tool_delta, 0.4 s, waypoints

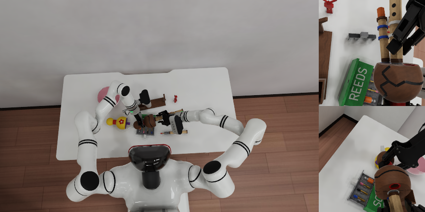R 0 1123 274, -70 70 13, -29 -45 85, 33. L -100 1144 250, 23 93 -29, 20 -34 -92, 30. Camera 1300, 0 95 30, 100 0 0

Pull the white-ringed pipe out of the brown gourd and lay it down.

R499499503500500499467 L500500500500500500470
